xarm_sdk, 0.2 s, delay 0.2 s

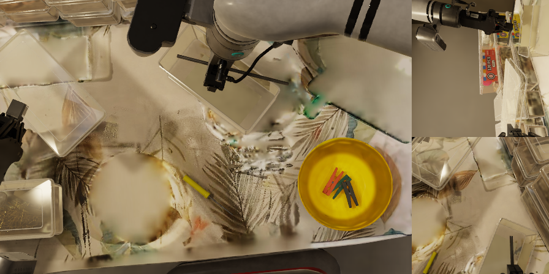R 367 -9 100, 7 20 -98, 94 -34 0, 4. L 331 247 140, 88 -48 -3, -3 1 -100, 2. Camera 146 -45 856, 16 8 -98, -11 -99 -10
right.set_servo_cartesian([367.2, -8.7, 100.3, -180.0, -12.0, 69.9])
right.set_gripper_position(57)
left.set_servo_cartesian([330.6, 246.6, 139.8, -91.7, 0.0, -118.8])
left.set_gripper_position(23)

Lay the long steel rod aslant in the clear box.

right.set_servo_cartesian([370.7, 9.7, 102.2, -180.0, -13.3, 67.9])
right.set_gripper_position(0)
left.set_servo_cartesian([330.6, 246.6, 139.6, -91.6, 0.0, -118.8])
left.set_gripper_position(0)
